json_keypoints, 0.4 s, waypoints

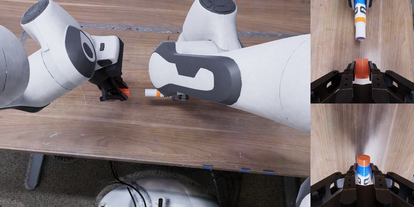R 590 -32 91, -2 17 -99, -100 -9 0, 23. L 575 116 91, 3 -42 -91, -100 -8 1, 23. Camera 175 -17 814, 46 5 -89, 10 -99 0
{"right": {"points": [592.6, -52.2, 209.0, 611.5, -29.9, 90.6, 569.0, -33.7, 90.8]}, "left": {"points": [571.7, 165.7, 199.5, 553.2, 113.9, 90.7, 596.4, 117.3, 90.4]}}

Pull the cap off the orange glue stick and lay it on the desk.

{"right": {"points": [533.9, 16.2, 204.3, 541.6, 37.4, 86.0, 521.6, 35.6, 86.1]}, "left": {"points": [622.2, 303.0, 196.8, 616.0, 251.8, 88.0, 636.1, 253.5, 88.0]}}
